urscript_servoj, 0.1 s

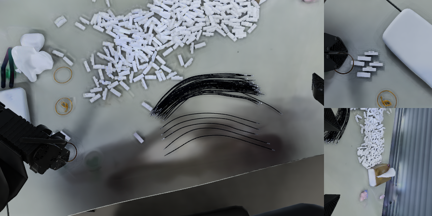R joints 25 -12 -32 -155 -3 71 41, 375 -338 213, 79 19 -58, 25 -97 2, 108. L joints -55 67 -91 -128 152 -21 70, 302 233 40, 0 -1 -100, 72 -69 1, 3. Camera 151 29 842, 28 -4 -96, -15 -99 0
servoj([0.4418, -0.2137, -0.5508, -2.7099, -0.0499, 1.2471, 0.7165]) # right
rq_move(0) # right
servoj([-0.9610, 1.1760, -1.5823, -2.2279, 2.6503, -0.3580, 1.2134]) # left
rq_move(247) # left

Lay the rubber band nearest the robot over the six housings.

servoj([-0.9795, 1.1917, -1.5706, -2.1409, 2.6776, -0.2658, 1.1799]) # left
rq_move(255) # left
